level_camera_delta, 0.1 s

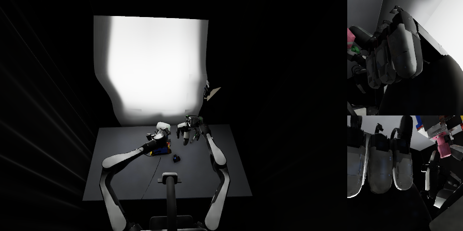R 87 1018 572, -46 62 -63, 41 -48 -77, 90, tips 24 135 75, 29 18 84, 25 75 10, 40 75 -2, 55 74 -17. L -38 1001 576, 49 87 -6, 1 6 100, 18, tips 35 -94 68, 35 -48 71, 16 -73 11, 30 -72 -4, 44 -72 -18. Camera 1192, 2 79 62, 100 -3 0

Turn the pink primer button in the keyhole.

R500500500500500500505t500500500i500501500m500500500 L498501498498518499482t500500500i500500500r500500500
